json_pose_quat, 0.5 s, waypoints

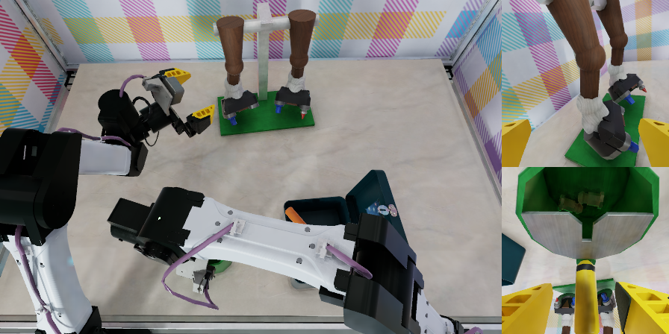R 216 79 109, 48 -15 -86, 28 96 -1, 55. L 502 130 152, 60 -80 3, -78 -59 -22, 94. Camera 1 -3 701, 49 2 -87, 0 -100 -2
{"right": {"position": [0.216, 0.079, 0.109], "rotation": [0.257, 0.134, 0.956, -0.042], "gripper": 0.055}, "left": {"position": [0.502, 0.130, 0.152], "rotation": [0.248, 0.585, -0.379, 0.672], "gripper": 0.094}}

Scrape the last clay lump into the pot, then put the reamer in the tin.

{"right": {"position": [0.219, 0.078, 0.108], "rotation": [0.255, 0.132, 0.957, -0.042], "gripper": 0.016}, "left": {"position": [0.502, 0.131, 0.152], "rotation": [0.248, 0.587, -0.381, 0.670]}}
